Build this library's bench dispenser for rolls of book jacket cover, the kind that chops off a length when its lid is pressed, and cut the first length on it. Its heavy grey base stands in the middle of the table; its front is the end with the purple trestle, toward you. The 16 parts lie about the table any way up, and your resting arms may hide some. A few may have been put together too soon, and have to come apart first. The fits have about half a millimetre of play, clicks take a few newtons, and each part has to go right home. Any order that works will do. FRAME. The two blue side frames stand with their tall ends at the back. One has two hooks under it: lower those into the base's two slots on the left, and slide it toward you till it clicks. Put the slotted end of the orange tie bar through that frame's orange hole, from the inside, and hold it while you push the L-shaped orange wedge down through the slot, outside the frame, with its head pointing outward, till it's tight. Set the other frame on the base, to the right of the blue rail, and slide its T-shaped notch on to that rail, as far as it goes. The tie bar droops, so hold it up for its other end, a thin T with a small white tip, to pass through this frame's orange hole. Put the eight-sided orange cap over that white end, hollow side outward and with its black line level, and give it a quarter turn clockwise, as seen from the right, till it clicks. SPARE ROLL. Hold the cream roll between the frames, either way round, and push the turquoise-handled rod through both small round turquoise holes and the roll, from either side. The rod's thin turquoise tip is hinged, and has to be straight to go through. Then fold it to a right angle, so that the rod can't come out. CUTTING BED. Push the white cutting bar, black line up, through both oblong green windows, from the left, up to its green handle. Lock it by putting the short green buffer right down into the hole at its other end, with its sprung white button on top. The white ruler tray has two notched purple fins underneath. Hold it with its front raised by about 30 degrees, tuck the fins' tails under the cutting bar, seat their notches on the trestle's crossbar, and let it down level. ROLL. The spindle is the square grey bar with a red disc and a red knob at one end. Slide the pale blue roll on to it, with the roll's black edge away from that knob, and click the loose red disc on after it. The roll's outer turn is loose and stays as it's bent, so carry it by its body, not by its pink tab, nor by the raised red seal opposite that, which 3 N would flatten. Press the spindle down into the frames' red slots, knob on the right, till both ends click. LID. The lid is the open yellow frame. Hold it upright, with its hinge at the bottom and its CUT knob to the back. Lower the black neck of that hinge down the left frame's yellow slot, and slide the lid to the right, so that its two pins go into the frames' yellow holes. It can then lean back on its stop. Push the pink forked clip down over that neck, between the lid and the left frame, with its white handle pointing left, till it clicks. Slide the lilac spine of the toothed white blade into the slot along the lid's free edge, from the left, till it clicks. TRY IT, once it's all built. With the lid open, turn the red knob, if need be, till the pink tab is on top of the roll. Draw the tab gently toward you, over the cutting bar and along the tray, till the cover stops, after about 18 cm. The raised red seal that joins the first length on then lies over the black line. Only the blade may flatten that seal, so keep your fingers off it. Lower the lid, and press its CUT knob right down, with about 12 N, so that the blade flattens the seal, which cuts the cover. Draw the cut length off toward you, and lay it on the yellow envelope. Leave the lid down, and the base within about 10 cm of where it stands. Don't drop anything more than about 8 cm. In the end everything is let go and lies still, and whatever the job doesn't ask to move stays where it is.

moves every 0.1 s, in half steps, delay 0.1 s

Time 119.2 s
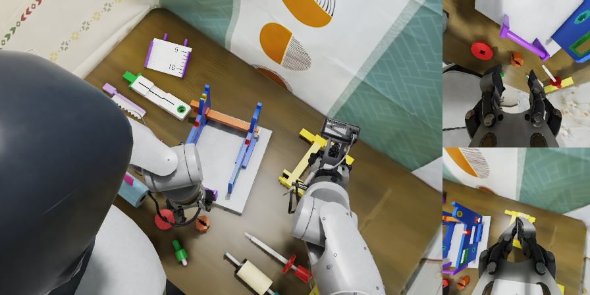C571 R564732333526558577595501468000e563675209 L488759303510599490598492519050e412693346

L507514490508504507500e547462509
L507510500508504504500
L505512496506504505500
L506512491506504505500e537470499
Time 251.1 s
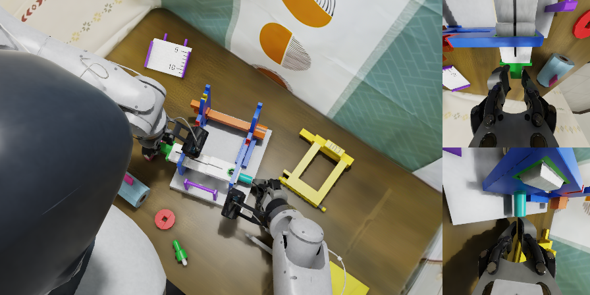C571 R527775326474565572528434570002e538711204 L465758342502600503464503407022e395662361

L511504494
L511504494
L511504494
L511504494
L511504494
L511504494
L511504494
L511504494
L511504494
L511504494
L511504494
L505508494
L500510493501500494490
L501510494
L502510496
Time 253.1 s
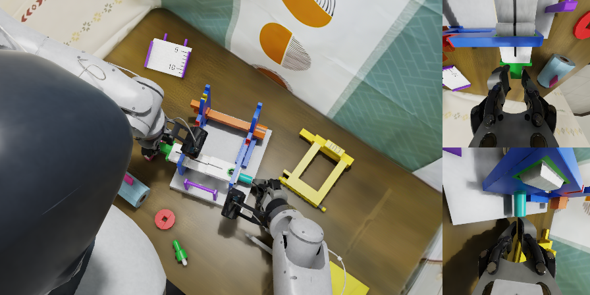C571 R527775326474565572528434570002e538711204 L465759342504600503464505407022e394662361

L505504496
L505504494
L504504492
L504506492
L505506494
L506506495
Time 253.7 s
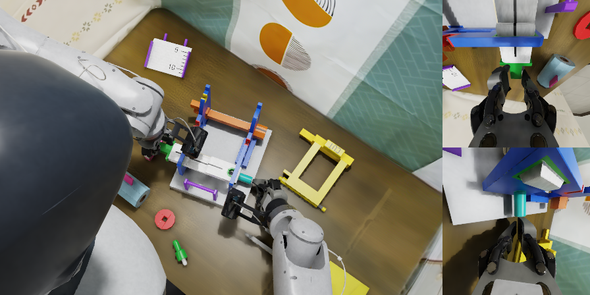C571 R527775326474565572528434570002e538711204 L465759342504600504464505407022e394662361

L506506495
L506506495
L506506495
L506506495
L506506495
L506506495
L506506495
L506506495
L506506495
L506506495
L506506495
L506506495
L506506495
L504506495
L500506497
L499506498
L496506498497498500490
L496506498
L497506500
L497506500
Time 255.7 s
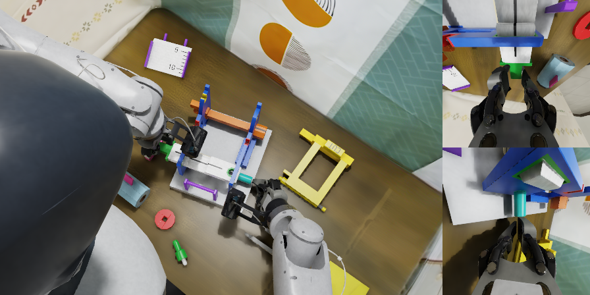C571 R527775326474565572528434570002e538711204 L465759342504600503465504407022e394662361

L499506498
L499506498
L497506500
L497506500
L499506498
L499506498
L497506500
L497506500
L499506498
L499506498
L502506496
L506506495
L508506494
L512506493
L512506493
L511506494
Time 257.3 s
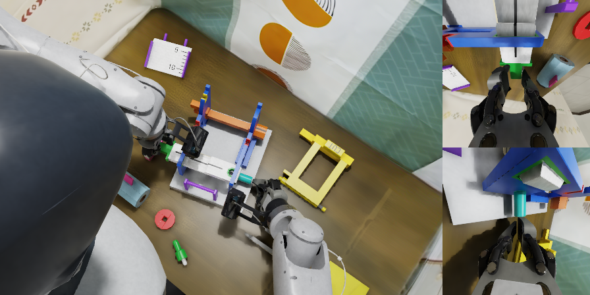C571 R527775326474565572528434570002e538711204 L465759342502600503465504406022e395662361

L511506494
L511506494
L511506494
L511506494
L511506494
L511506494
L511506494
L511506494
L511506494
L511506494
L511506494
L506506498
L502506503501500494490
L503504500
L503502498
L503504498
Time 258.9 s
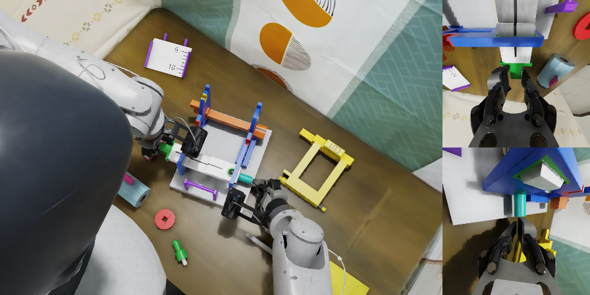C571 R527775326474565572528434570002e538711204 L465759342504600503465505407022e394662361

L504504495
L502506493
L502508493
L504510495
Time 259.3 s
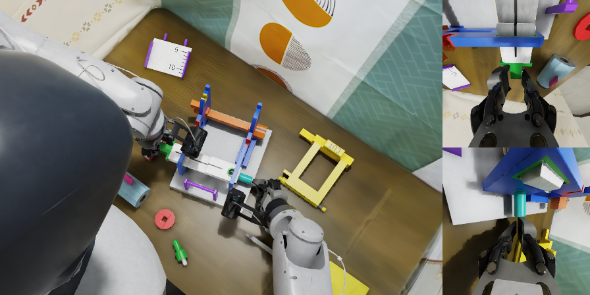C571 R527775326474565572528434570002e538711204 L465759342504600504465505406022e394662361

L504510495
L505510496
L507510500
L506508498
L506506495
L506506495
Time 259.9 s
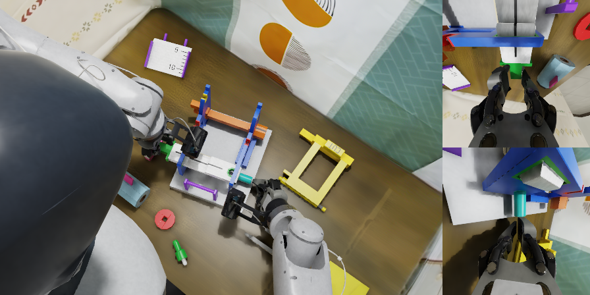C571 R527775326474565572528434570002e538711204 L465759342504600504465505407022e394662361

L506506495
L506506495
L506506495
L506506495
L506506495
L506506495
L506506495
L506506495
L506506495
L506506495
L506506495
L506506495
L503506498
L500506497
L498506497
L496506498
L496506498
L498506497
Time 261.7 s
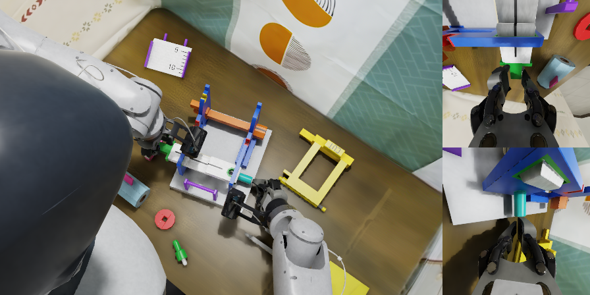C571 R527775326474565572528434570002e538711204 L465759342505600504465505407022e393662361

L498506497
L498506497
L498506497
L498506497
L498506497
L498506497
L498506497
L498506497
L498506497
L498506497
L498506497
L494506502
L492506506
L494506505498498501519
L492506503498498501519
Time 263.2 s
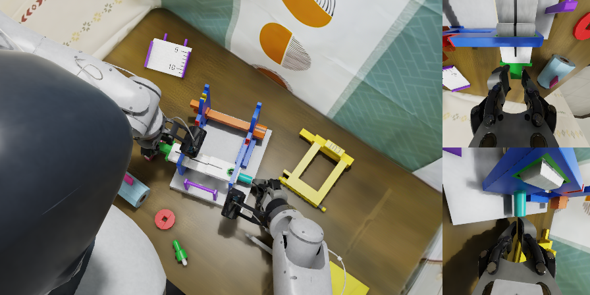C571 R527775326474565572528434570002e538711204 L465759342506600503465505407024e393662361

L494504502498498501515
L505498496
L506498495
L506498495
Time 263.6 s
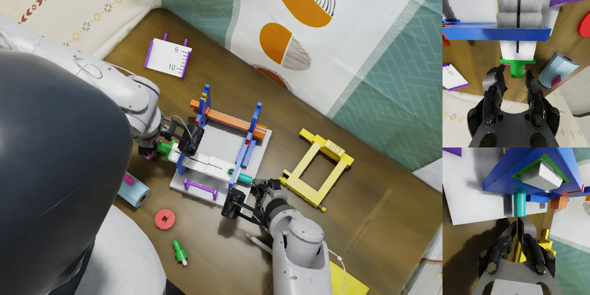C571 R527775326474565572528434570002e538711204 L463760343504600503466504406040e392662361

L505498496
L494498499
L487500502
L476500505
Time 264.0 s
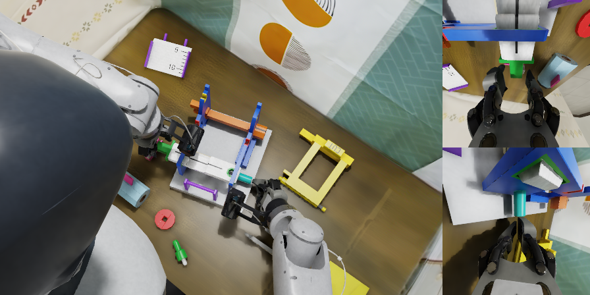C571 R527775326474565572528434570002e538711204 L463760343505600502466504406040e390662361

L470500507
L470502507500500497500
L473504508498502494500
L477512503492502486500
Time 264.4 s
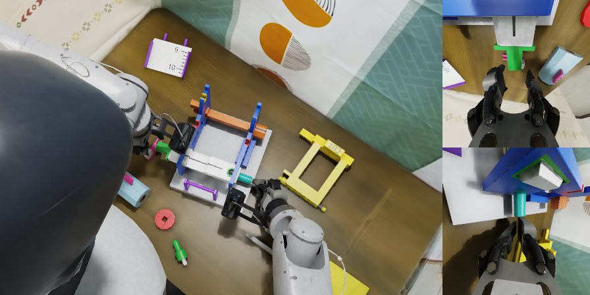C571 R527775326474565572528434570002e538711204 L457760344507600502465504406040e384661360

L482516499490500480500
L480516497491500484500
L483514498493502488500
L488512497495502486500
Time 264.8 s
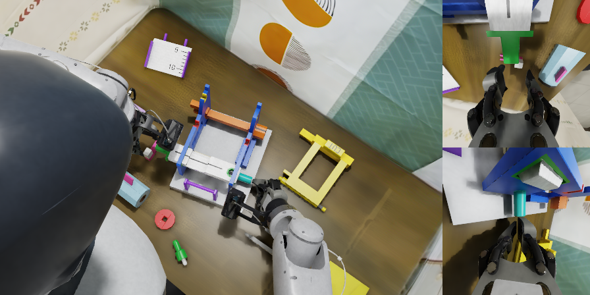C571 R527775326474565572528434570002e538711204 L455762344520598495464503407040e374662358

L486512495493500488500
L490508497495500494466
L496504501499500498466
L503502500500500500479
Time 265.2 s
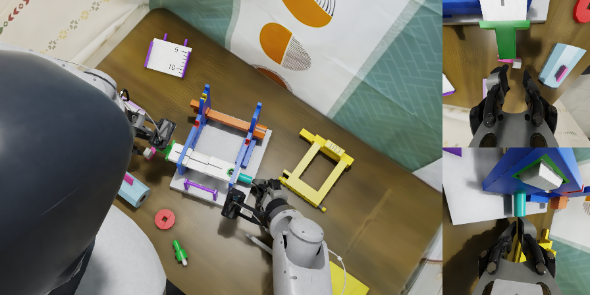C571 R527775326474565572528434570002e538711204 L454764344526596492464502407008e370662357

L502502499
L505500496
L506500498
L504500499
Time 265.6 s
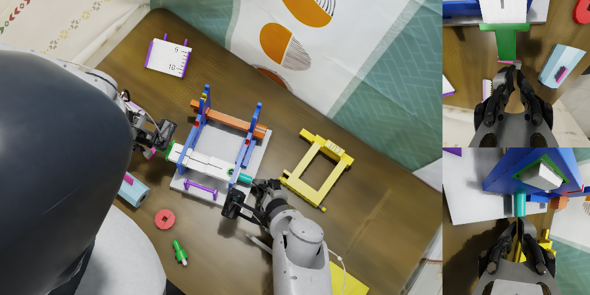C571 R527775326474565572528434570002e538711204 L454764343526596492464502407002e371662357

hold
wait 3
L507498500
L513496498503500500500
L512496499
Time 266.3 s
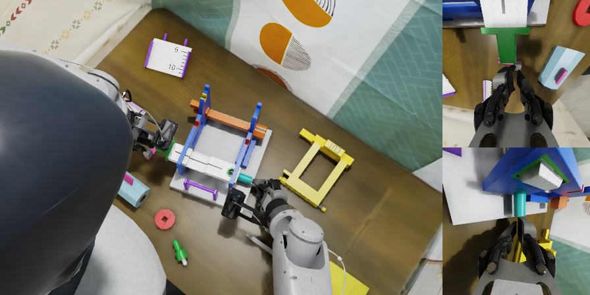C571 R527775326474565572528434570002e538711204 L456764343526596493465503406002e372662358

L511496494
L512496496
L512496496
L509498498
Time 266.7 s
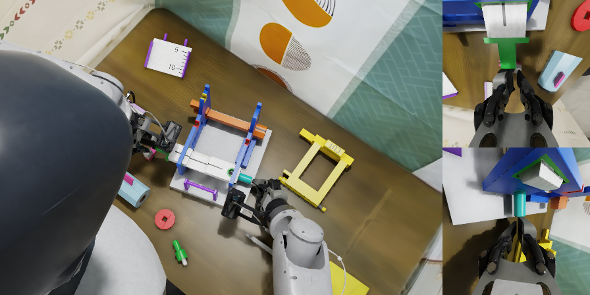C571 R527775326474565572528434570002e538711204 L457763342526596493464503407002e374663358

L509498498
L509500498
L506500501
hold
